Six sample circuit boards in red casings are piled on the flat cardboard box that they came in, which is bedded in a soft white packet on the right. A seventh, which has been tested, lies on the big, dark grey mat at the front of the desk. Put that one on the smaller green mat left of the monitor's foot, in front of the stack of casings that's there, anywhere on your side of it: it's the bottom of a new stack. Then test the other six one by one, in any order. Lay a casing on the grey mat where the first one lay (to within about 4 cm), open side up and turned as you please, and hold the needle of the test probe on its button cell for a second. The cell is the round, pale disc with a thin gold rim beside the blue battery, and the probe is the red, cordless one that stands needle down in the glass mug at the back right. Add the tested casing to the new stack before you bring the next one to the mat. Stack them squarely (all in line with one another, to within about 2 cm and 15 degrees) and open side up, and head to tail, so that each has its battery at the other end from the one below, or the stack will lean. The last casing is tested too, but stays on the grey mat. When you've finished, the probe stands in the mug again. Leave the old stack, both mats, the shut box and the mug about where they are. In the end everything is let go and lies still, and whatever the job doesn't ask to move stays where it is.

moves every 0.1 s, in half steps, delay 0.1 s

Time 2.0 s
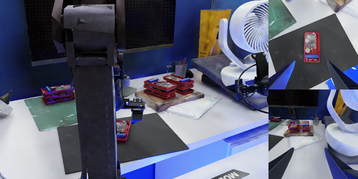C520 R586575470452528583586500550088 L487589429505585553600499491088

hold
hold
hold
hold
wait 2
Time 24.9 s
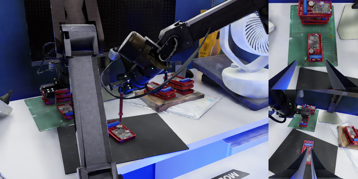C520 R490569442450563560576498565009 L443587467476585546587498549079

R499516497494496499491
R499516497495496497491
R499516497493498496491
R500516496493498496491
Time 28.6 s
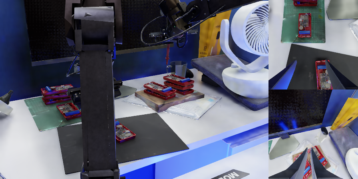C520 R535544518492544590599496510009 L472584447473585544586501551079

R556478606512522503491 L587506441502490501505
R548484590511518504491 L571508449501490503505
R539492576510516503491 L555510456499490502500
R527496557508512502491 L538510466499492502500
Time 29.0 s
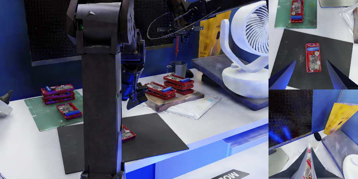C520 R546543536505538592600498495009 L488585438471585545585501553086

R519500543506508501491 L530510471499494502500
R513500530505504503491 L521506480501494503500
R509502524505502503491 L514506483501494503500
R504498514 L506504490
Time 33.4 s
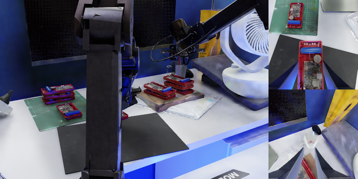C520 R548566533501549587600496501031 L477590455471585543583501555060

R491518444467458490500 L430490598491510495490
R490516441467458490508 L443492587493510496490
R491516439467458490508 L451496573494508494490
R491518439465458489517 L467498553496506495490
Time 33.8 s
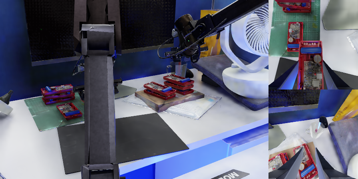C520 R547569523484566574596493526038 L463590472474588540586502552060

R491518439465458489514 L476496542498506496490
R492514442468460491521 L485492530
R492510445470460492515 L490490525
R492506454475466495517 L496490511
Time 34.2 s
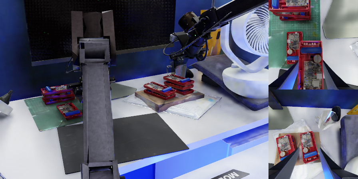C520 R546573513474580554587495549063 L459591479476589539587502550060

R493506459480472495511 L501490503
R496504467483478497510 L505488503
R496502475488482497506 L505488503
R495502481489486498506 L505488503
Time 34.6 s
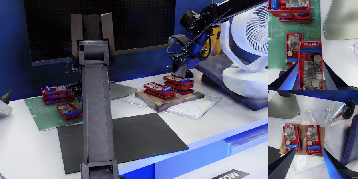C520 R546573508471586542580497560078 L458591479476589539587502550060

R496502484491490499500 L504488505
R497502489493492500500 L505488503
R498500492495494501500 L505488503
R498500496 L505488503
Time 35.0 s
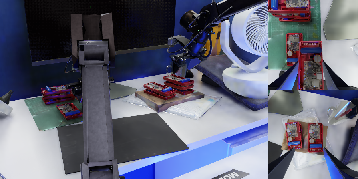C520 R546574506470587538577498563081 L458591479476589539587502550060

R498500496 L505488503
R496500495 L505488503
R496500495 L502488504
R498500496 L502488504
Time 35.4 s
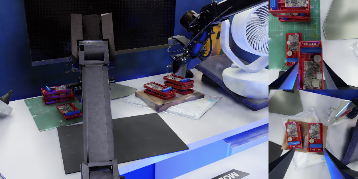C520 R546574506470588538577499563081 L459591479477589539587501549060

R498500496 L502490501
R496500495 L502494501
R496500495 L502494501
R496500495 L502494501
R496498495 L502494501
R498498496 L502494501
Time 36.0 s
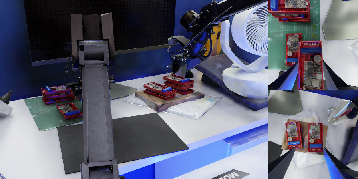C520 R546574506470588538577499564081 L459591479477589539587501549060

L500492500
L500494500
L500494500
L502496501
L502496501
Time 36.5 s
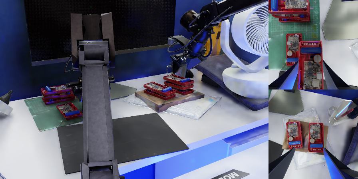C520 R545574506469588537577500564081 L459591479477589539587501549060

L500496500
L500496500
L500496500
L500496500
L500496500
L500496500
hold
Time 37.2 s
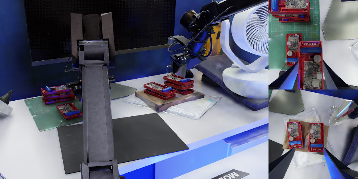C520 R545574506469588537577500564081 L459590479477589540587501549060

hold
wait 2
L481502501498500499490
L463506500
R512508516 L438512499
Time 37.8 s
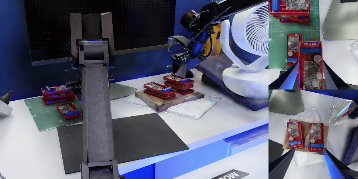C520 R545574506469588537577500564081 L456589480477589541587500549060

R522516534501500503500 L426524497495498501490
R514536545 L432526498
R496552544 L442526497
R483554529 L463528500
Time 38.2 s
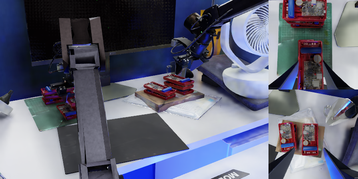C520 R548580513469588537577501563081 L443592479476589539586501551060

R481544521 L478530501
R483530518 L491528504
R488524514 L495528504
R491512508 L499524502
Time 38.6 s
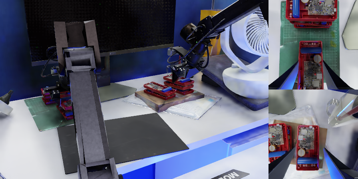C520 R546587516469588536577501564081 L440595479476589539586501551060

R493502505 L501518503
R494498503502500501465 L501512503497500501521
R496496502502500501465 L499512502497500501521
R497498501502500501478 L498510499497500501515
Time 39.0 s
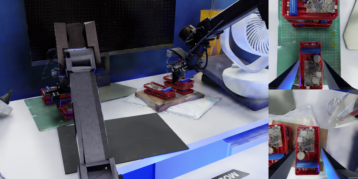C520 R545588517468588537577501564060 L441596479476589539586501550078

R499500502500500500488 L499512497
R499500502502500501488 L499514497
R500500500502500501488 L499512497
L498512496
L498514496
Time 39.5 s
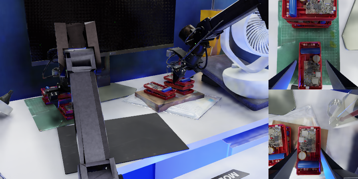C520 R545588517468588537577501564060 L441596479476589539586501550080

L498512496
R497480501 L504492489
R497458501 L510472478
R483452477 L510450467
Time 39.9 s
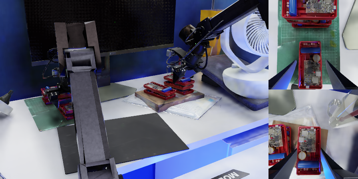C520 R545586517469588536577501564060 L441594478477590538586501550080

R466454455500502500490 L505436464
R442474420500504500490 L498450464
R433490404500506500490 L492468465
R427496398500508500490 L487484470
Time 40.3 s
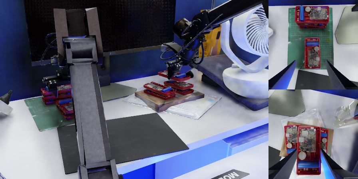C520 R536581503469588536576500565060 L442582473476589539586501550080

R427496403502510501490 L487488474
R430496405503510499490 L495496485
R431498403503510499490 L500502493
R431506403503510499490 L501508494
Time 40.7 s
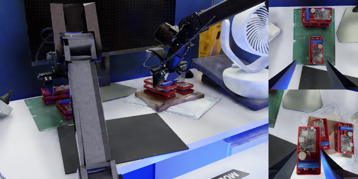C520 R521581483470588537577500564060 L440580470476589539586501551080

R432518406502512501490 L500508496
R434530407501512498490 L502506497
R435532409503512499490 L501506498
R435534409503510499490 L499506497
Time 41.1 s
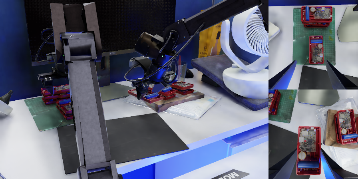C520 R506586463471588538579499561060 L441580470476589538586502551080

R435532409503510499490 L499504497
R438530416503510499490 L501504498
R444530421503510499490 L501506498
R460530445505510499490 L501504498
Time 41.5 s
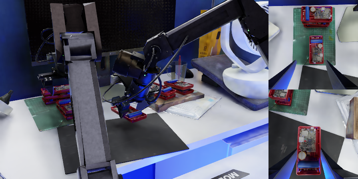C520 R493593445472588538580500559060 L441580470476589538586502551080

R475528467505508499490 L501504498
R488528489505508499490 L501504498
R494528499504506500490 L499504497
R497522505504504500490 L501504498
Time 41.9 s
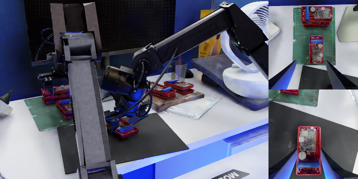C520 R490600439474589539582499558060 L441580470476589538586502551080

R498520508506504501490 L501504498
R500510507504504500490 L501506498
R501504505 L501504498
R501500505 L501504498
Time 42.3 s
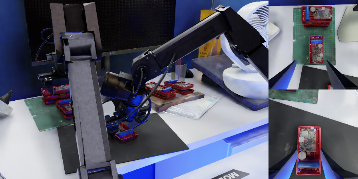C520 R489602439474588539582499557060 L441580470476589538586502551080

R501500505 L499504497
R501500505 L499506497
R501500505 L501504498
R501500505 L501506498
R501500505 L501504498
R501500505 L501504498
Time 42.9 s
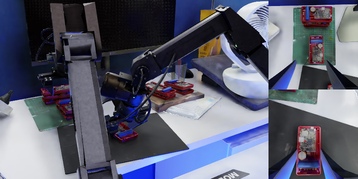C520 R489602439474588540582499557060 L441580470476589538586502551080

R502500504 L501504498
L501504498
L499504497
L501504498
L501504498
L501504498
R501500503503500499521 L501504498
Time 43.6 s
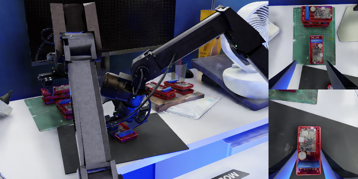C520 R489602439474588541583498556060 L441580470476589538586502551080

R502500501500500500521 L500504500
R501500498500498500514 L500504500
R499502495 L501504498
R499502495 L499504497
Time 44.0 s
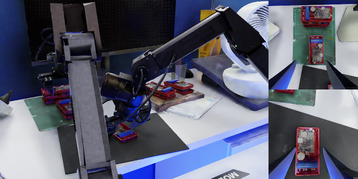C520 R490602440475587543583497556079 L441580470476589538586502551080

R497502494 L500504500
R497502494 L500504500
R502480489 L501504498
R504458486 L501504498
R518436501497500501500 L500504500
R528420519501504503500 L499506497
R548432560503510502494 L499506497
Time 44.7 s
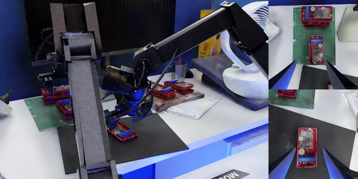C520 R492593441474586543583497555079 L441580470476589538586502551080

R566452593507514500494 L500504500
R574460612509514501492
R566456610510512503495
R562452605510510506492 L498504499
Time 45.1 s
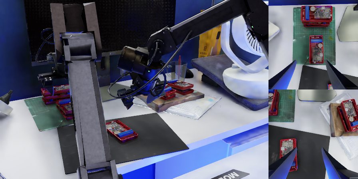C520 R506585462481584551589493544070 L441580470476589538586502551080

R562456605511510504494 L500504500
R564456606511512504492 L500504500
R561456607511512504495 L498504499
R562456605510512503491 L500504500
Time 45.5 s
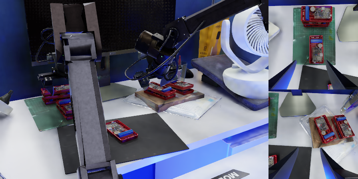C520 R520578483486579559594492534060 L441580470476589538586502550080

R563456608510510503493 L500504500
R564458606511510504490 L501504498
R560458604511510504493 L499506497
R559458606511510504490 L501506498
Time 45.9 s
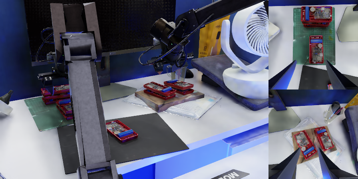C520 R534571505492574566597490523048 L441580470476589538586502550080

R556454606510508506493 L500506500
R554456607510508506490 L498506499
R551462603509508505493 L501506498
R536484585507504504494 L499506497
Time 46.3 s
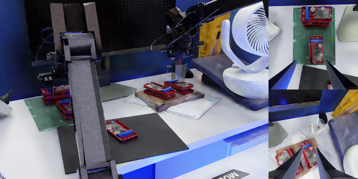C520 R547564526499569572599490512036 L441580470476589538586502550080

R520502569504500505500 L498506499
R500516548 L500506500
R491522536500494504500 L500506500
R485518526501494505500 L500504500
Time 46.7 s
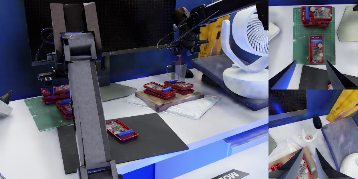C520 R552567537501568573599489508033 L441580470476589538586502550080

R484514521501494505500 L500504500
R484504512501494505500 L500506500
R485496505501494505500 L501506498
R486492501500494504500 L498506499
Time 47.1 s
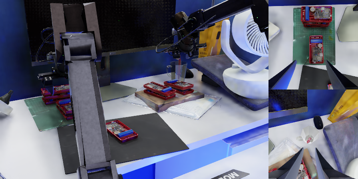C520 R551569539500568574599489509033 L441580470476589538586502550080

R487492499500494504500 L500506500
R487494499500494504500 L501506498
R489498498500494504500 L501506498
R489498498500496504500 L500506500
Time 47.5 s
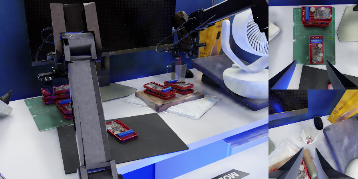C520 R551569539500567574599490509033 L441580470476589538586502550080

R489496498500496504500 L500506500
R488494500500496504500 L500504500
R488494500500494504500 L498504499
R489494498501494503500 L498504499
R488496497500496504500 L500506500
R489496498 L500504500
R489494498 L500504500
R489494498 L498504499
R489506512501496503500 L498504499
R488518525502496501500 L500504500
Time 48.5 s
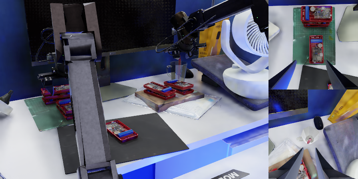C520 R551569540500567574599490510033 L441580470476589538586502550080

R487524531 L500504500
R489520531503496499500 L500504500
R488510525503494502500 L500504500
R488506521502494504500 L498506499
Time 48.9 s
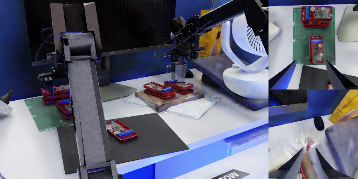C520 R551575545501567574599487509033 L441580470476589538586502550080

R488500514502496504500 L499506497
R485496505501494505500 L500506500
R487492502500494504467 L500506500
R486492501500494504467 L499506497
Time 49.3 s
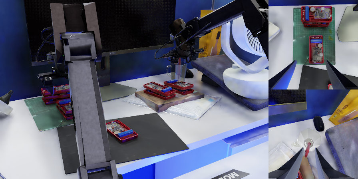C520 R551576547502567574599487509019 L441580470476589538586502550080

R487494499500494504481 L498506499
R489498498501496503491 L500506500
R489498498501496503491 L500504500
R489496498501496503491
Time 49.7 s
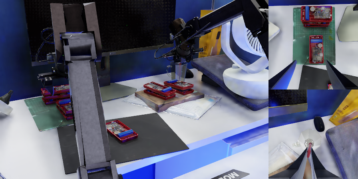C520 R551576547501567575599488509009 L441580470476589538586502550080

R491496499 L498504499
R491496499 L498504499
R491472499 L500504500
R490448497 L500504500
R491414492 L500504500
R493392489 L498504499
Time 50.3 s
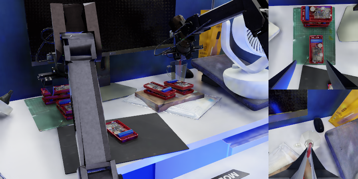C520 R550570547501567574599487510009 L441580470476589538586502550080

R492376486 L498504499
R496378484 L500504500
R478414446495492501491 L500504500
R459452412491486499491 L498504499
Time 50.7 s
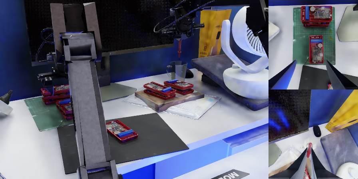C520 R549547544500565576599489510009 L441580470476589538586502550080

R437490381488480500491 L500504500
R432500373490480501491
R436506375492482502491 L500504500
R435510377493482505491 L498504499
